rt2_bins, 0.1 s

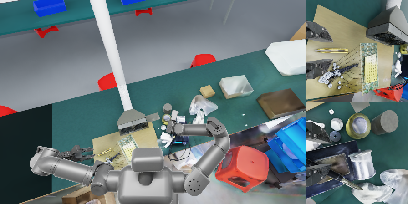R 450 -205 133, 34 -20 -92, -26 -96 11, 50. L 230 454 114, 34 -62 -71, -88 -48 0, 43. Camera -86 -45 1424, 52 2 -85, 3 -100 -1

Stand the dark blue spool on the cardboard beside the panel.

0 130 132 127 127 130 141 134 128 128 128 128 128 128 153
